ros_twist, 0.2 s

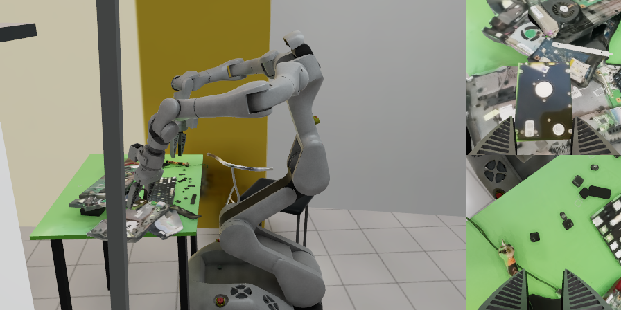R 350 -220 77, 12 7 -99, 57 81 13, 42. L 442 339 100, 34 -25 -91, -61 -79 -1, 69. Base. Camera 149 1843 822, -3 -94 -34, -100 3 0

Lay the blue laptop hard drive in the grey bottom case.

right_twist: {linear: {x: -0.015, y: -0.117, z: -0.025}, angular: {x: -0.55, y: -0.30, z: 0.57}}
right_gripper: {position: 0.041}
left_twist: {linear: {x: 0.031, y: 0.097, z: -0.077}, angular: {x: -0.01, y: -0.03, z: 0.20}}
left_gripper: {position: 0.058}
cmd_vel: {linear: {x: 0.000, y: 0.000}, angular: {z: 0.00}}
